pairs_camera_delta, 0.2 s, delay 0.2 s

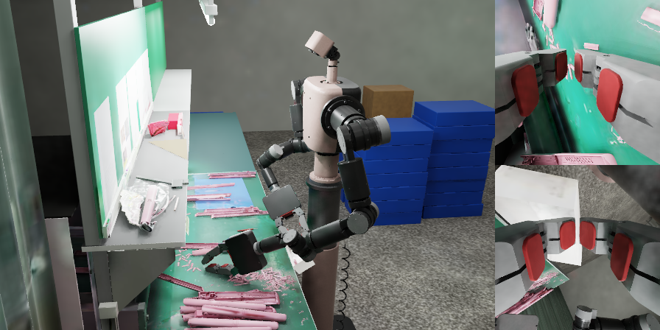R 234 339 2021, 40 83 -38, 87 -47 -11, 9. L -158 394 1865, -74 35 58, 41 91 -3, 22. Camera 1027, 0 -94 -34

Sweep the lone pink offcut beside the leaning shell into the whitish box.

R: position x=+0 y=+0 z=+0 rotation rx=+0.0 ry=+0.0 rz=-0.1 grip=-1 | L: position x=+8 y=-5 z=+17 rotation rx=+0.2 ry=+2.5 rz=+0.9 grip=+1
